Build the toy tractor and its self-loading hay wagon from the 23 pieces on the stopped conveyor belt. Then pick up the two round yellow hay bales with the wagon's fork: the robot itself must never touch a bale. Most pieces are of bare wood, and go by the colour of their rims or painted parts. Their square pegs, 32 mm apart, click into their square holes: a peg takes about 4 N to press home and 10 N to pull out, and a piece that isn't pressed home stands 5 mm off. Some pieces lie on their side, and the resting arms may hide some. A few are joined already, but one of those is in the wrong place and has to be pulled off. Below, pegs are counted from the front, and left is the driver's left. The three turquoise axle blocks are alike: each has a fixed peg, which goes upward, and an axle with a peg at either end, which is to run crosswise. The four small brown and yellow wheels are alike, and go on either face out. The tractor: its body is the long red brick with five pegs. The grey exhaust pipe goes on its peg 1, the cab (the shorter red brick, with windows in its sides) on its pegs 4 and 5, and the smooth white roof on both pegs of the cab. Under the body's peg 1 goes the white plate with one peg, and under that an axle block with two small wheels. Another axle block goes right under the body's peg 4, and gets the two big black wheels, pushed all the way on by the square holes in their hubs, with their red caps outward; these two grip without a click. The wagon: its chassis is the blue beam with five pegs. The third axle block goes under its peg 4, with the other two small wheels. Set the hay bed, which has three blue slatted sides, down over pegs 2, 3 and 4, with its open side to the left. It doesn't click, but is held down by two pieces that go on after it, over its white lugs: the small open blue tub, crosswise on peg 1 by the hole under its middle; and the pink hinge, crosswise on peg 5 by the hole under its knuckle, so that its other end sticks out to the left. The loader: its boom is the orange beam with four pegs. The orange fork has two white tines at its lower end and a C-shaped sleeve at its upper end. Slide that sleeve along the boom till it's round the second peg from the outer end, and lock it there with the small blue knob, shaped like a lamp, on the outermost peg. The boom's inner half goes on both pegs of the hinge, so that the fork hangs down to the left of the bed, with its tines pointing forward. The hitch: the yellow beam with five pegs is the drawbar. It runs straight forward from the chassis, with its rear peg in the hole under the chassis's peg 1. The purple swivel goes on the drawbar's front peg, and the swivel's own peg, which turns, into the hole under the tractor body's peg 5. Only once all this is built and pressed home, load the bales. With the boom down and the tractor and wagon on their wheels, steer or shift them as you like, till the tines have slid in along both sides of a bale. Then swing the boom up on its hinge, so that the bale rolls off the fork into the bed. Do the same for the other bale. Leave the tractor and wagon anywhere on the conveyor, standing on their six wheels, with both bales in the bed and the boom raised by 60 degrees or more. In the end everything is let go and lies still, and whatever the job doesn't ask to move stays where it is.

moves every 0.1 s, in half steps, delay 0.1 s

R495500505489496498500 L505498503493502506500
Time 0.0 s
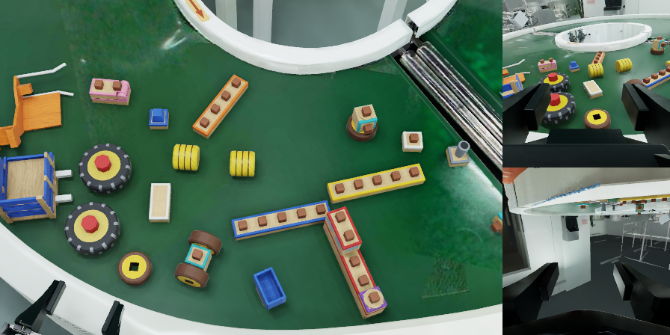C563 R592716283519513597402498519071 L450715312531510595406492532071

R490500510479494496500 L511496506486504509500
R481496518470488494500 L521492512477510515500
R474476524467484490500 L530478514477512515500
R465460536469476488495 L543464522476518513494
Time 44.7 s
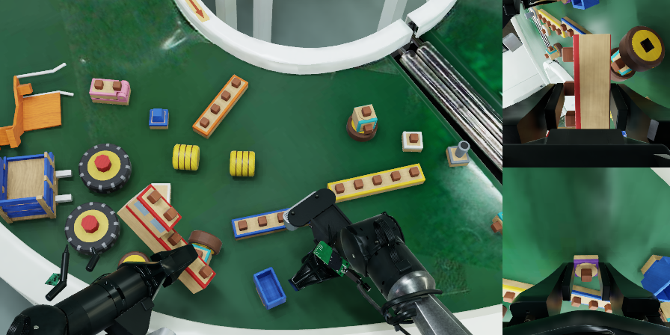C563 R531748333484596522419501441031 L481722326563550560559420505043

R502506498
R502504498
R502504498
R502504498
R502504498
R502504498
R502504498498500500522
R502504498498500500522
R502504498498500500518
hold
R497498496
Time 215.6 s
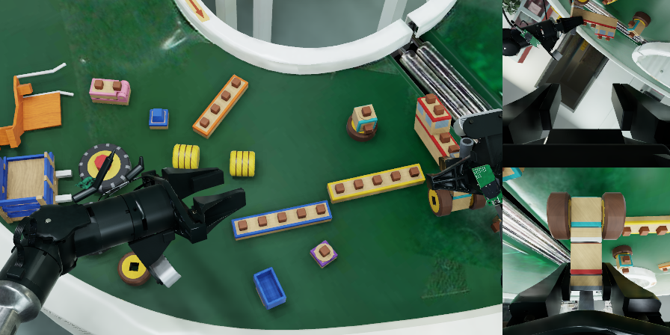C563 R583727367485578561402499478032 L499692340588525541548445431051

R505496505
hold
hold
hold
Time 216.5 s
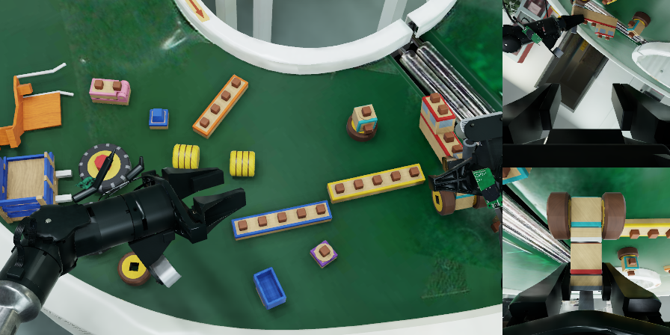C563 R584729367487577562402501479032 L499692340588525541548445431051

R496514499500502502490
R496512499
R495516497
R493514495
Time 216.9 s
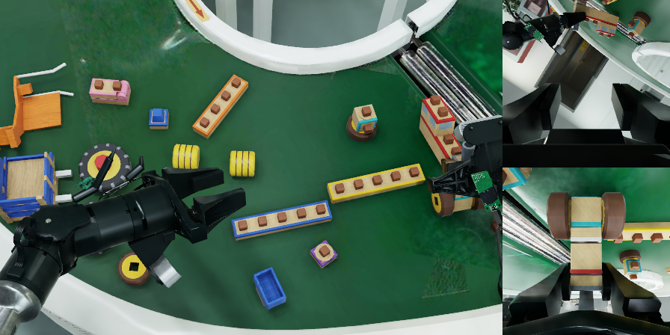C563 R585731368488577563402501480032 L499692340588525541548445431051

R493512493
R493510493
R493510493
R493510493
R493510493
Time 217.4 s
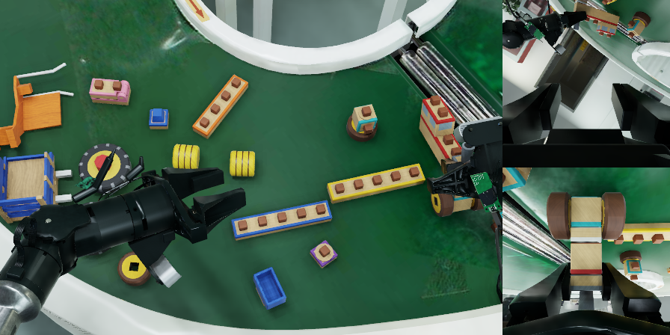C563 R585732368488576563402501480032 L499692340588525541548445431051

R493508495
R493504497
R495504497
R495504497
R495504497
R497504496
R497504496
R499504496
R500504498
R500502498
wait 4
R498502498498498500521
R498502498498498500521
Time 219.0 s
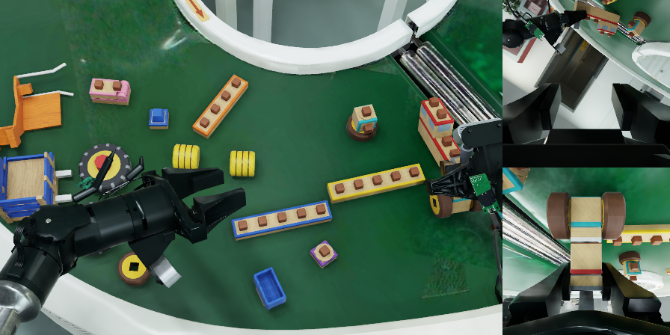C563 R584732368488577563402500480033 L499692340588525541548445431051

R498502498498498500517
hold
R504500501
R504500501
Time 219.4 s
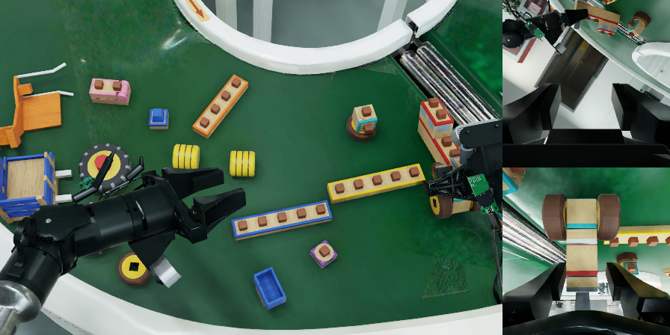C563 R583733367487577562402499480051 L499692340588525541548445431051

R505498503
R505498503 L494506511510504510500
R504500501 L490512522521506520500
R504502501 L483518534533508532500
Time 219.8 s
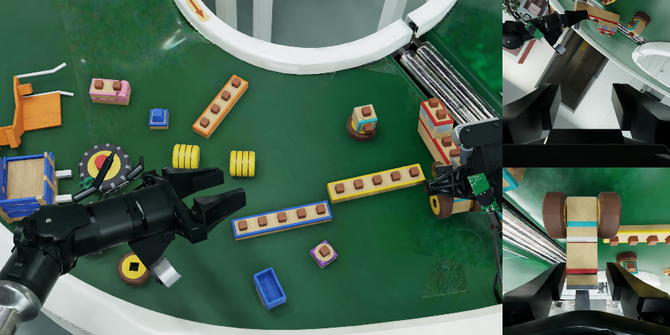C563 R583732367486577562402500479051 L499692340587526541548447430051

R504504499 L476524544540510537500
L470530551546512544500
L465532556549514547500
L459534559549516551500
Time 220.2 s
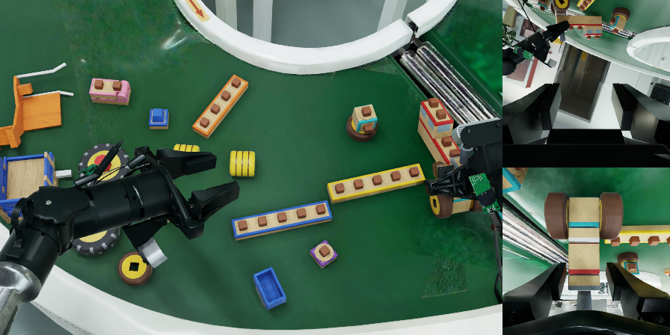C563 R584732367487577562402500479051 L496695346584534542551473418051

L453534561550516553500
L447534562550518553495
L444534563548520555495
R503484485 L439534562548520555495
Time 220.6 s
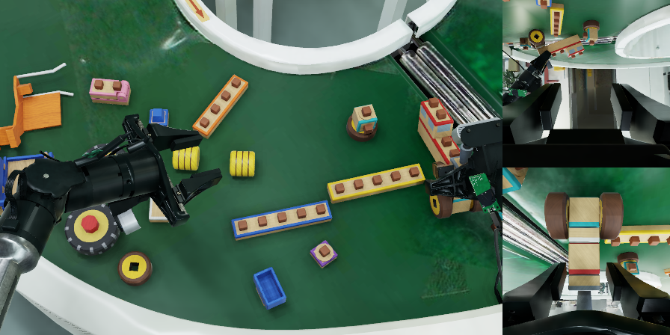C563 R584732367487577562402500479051 L489701356578545543545508411048

R506466468 L435534560549522557500
R516450448498506500500 L429534562547524558495
R525440434498510502500 L425532562545524560500
R543440413496518503500 L419532562545524560495
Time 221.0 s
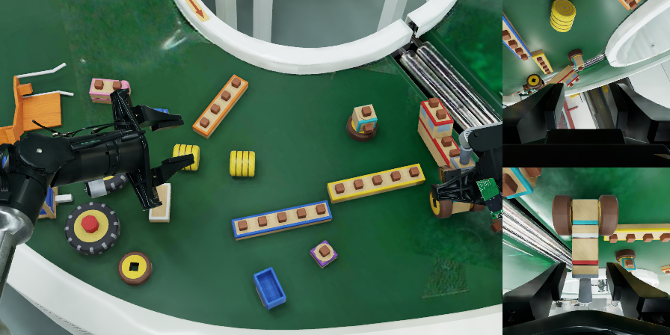C563 R585727363487577563402500480051 L480707365569556545526538412043

R556442396493524506500 L415530563545524562500
R577464427495526503500 L409528564544526562495
R593484465498524502500 L403524565542528565500
R587520517500516500500 L397522564540528567495
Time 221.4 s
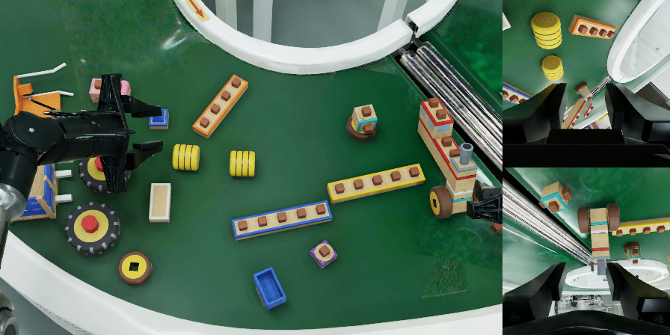C563 R596716350494577564400498493051 L469713373559566547499559419037

R574544550502508498500 L393520563540528567500
R554550562 L388518560538530568500
R547546558504504497500 L382514561537530570500
R530526537504504497500 L378510560535532572500
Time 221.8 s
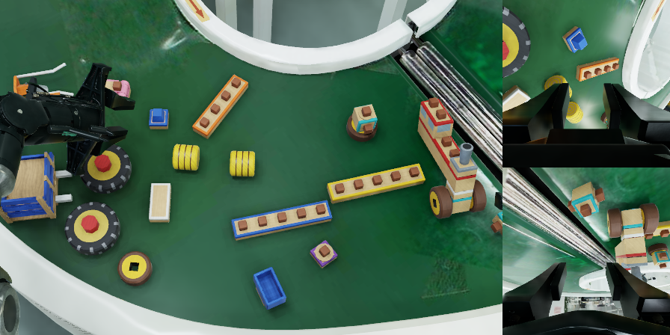C563 R608723355497578563400499498051 L454720381546575548466564431033

R517508521 L375506558533532573500
R507496513 L371502555531534573500
R504492509 L366498554529534574500
R504494509 L361494551528534576500
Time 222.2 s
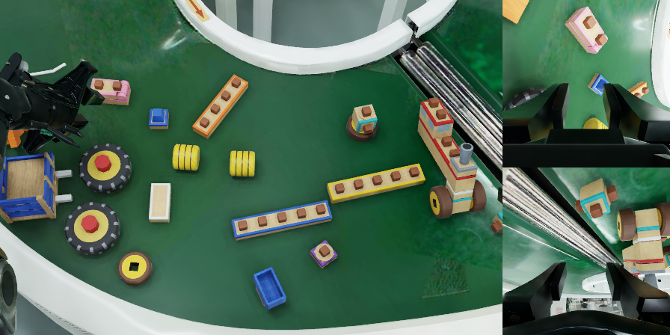C563 R610725358499577563400499499051 L438726388531582548435555448033

R503498505 L359488550526534576500
R501500504 L363482547523534573500
L364476544523532571500
L377470538520528565500
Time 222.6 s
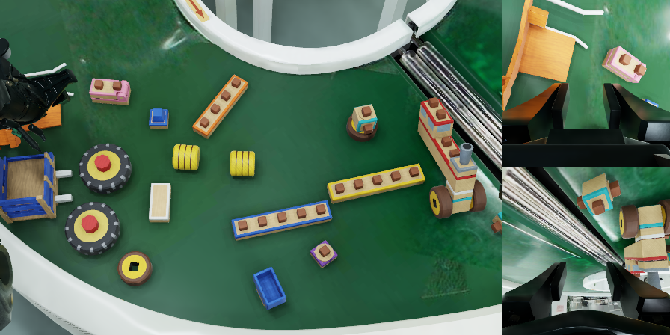C563 R611725359499577564400500499051 L421731393515587548412534465033

L388464533518524560500
L404458532519520551500
L414454528518518547500
L433450524518512537500
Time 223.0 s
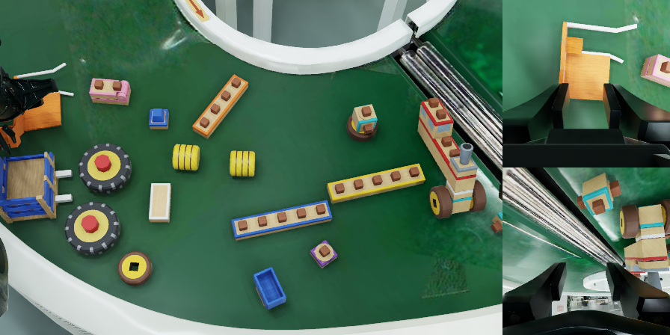C563 R611725359499577564400500499051 L409734395504588547404516478033

L448446523519508531500
L457444521519504525500
L459444521519504523500
L459444521519504523500
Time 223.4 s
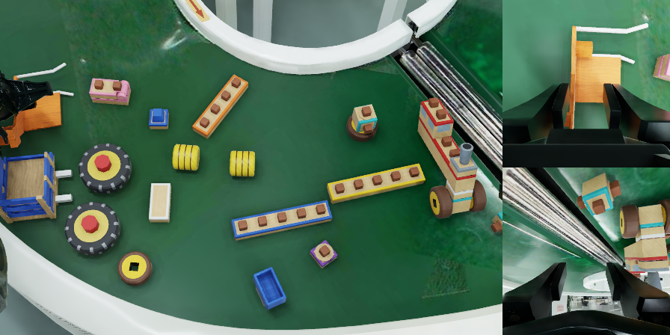C563 R611725359499577564400500499051 L407734395501589546402511481033

L459444521519504523500
L465448519518502519500
L475458517515500513500
L486472511510500508500
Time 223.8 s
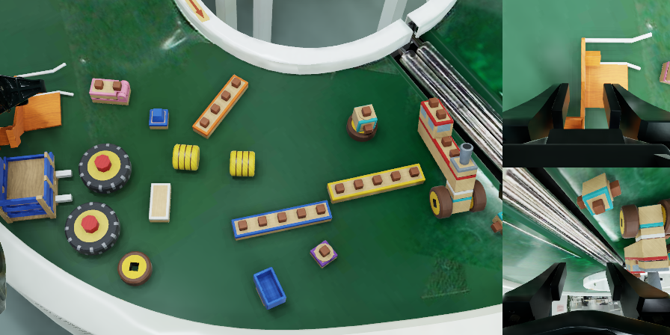C563 R611725359499577564400500499051 L403730397496586550402505483033

L493486507505500505500
L498496502
hold
hold
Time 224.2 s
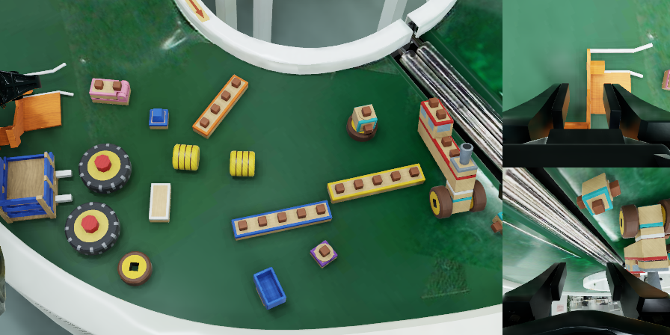C563 R610725359499577564400500499051 L401728398494584553401503483033

hold
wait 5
L502526500
L502550498
L500564498
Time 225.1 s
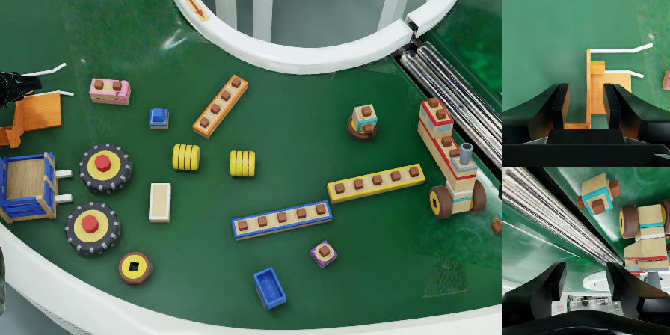C563 R610725359499577564400500499051 L402729398493584553401503483033

L498568500498500498500
L499562506
L500564508
L500562508
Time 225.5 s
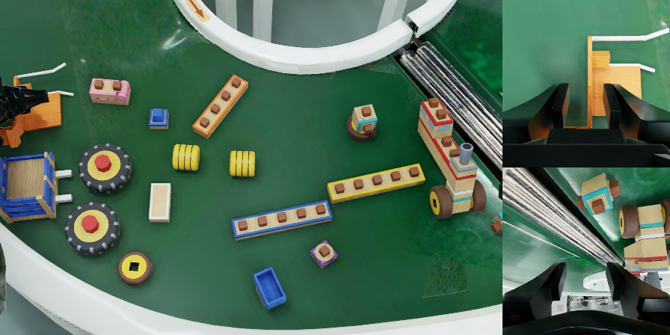C563 R610725359499577564400500499051 L402738398493584553401502483033

L500556508
L502540508
L502524508502500498500
L501514506
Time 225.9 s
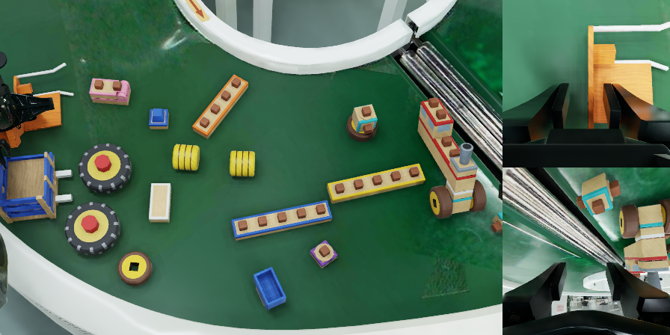C563 R610725359499577564400500499051 L402745399493584553401502483033

L501510504
L502512502498500498467
L502512500498500498467
L502512500498500498482
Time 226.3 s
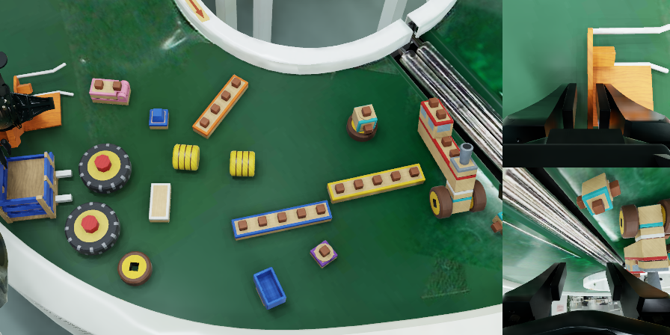C563 R610725359499577564400500499051 L402745400493584554401503483012

L500512500
L502512498
L502512498
L500492498
L500470500
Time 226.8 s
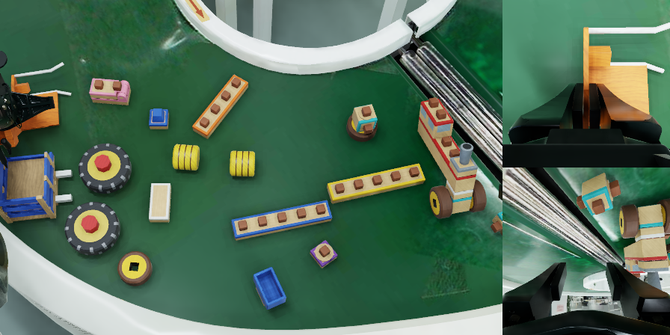C563 R610725359499577564400500499051 L402745400493584554401503483005

L500460498
L502450498
L500454498
L499462496
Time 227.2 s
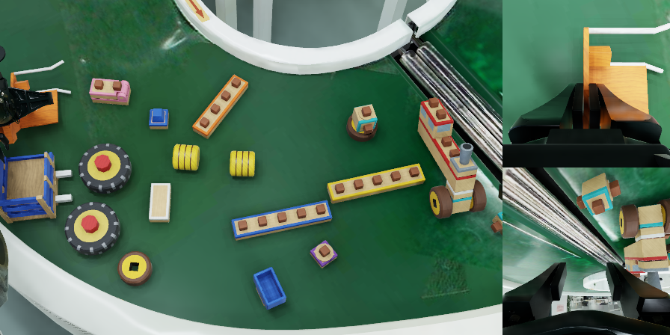C563 R610725359499577564400500499051 L402743400494585552401504483005

L499468496
L498468498
L498470498
L498472498
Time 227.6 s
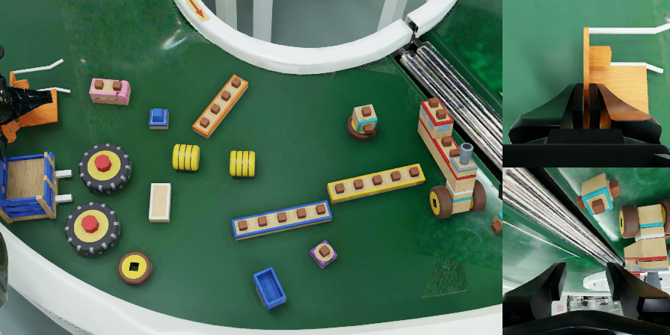C563 R610725359499577564400500499051 L402742400494585552401504483005

L498472498
L498476498
L500484500
L500494500
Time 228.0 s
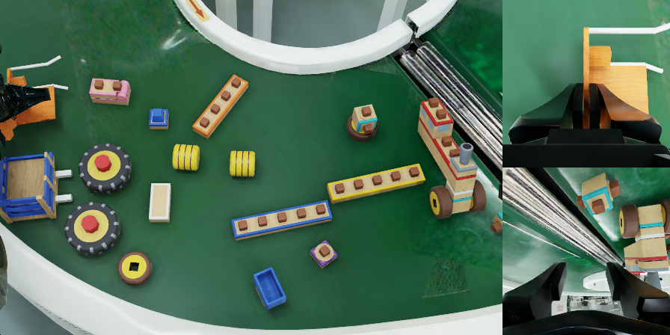C563 R610725359499577564400500499051 L402739399494585553401503483005

hold
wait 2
L530480506502506500496
L559462510502510500496
L594444511502516502496
